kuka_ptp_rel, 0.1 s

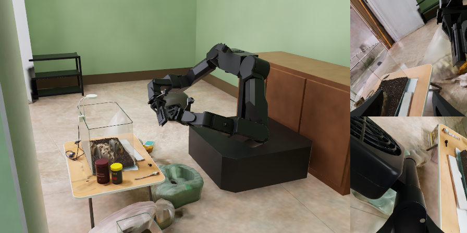R joints -39 38 36 -87 -3 71 -6, 430 -121 133, 7 84 -54, 89 19 42, 21. L joints 21 -35 -13 97 8 -53 9, 445 142 216, 42 -90 -7, -77 -32 -55, 54. Camera 988 1687 800, -32 -88 -34, -94 34 0

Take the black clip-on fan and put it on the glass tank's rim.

R: PTP_REL {A1 -1.32, A2 -0.77, A3 1.34, A4 0.61, A5 1.26, A6 -0.76, A7 -2.91}
R: GRIP(0.0)
L: PTP_REL {A1 0.82, A2 -0.24, A3 -0.80, A4 -0.67, A5 -1.16, A6 -1.10, A7 2.04}
L: GRIP(53.1)
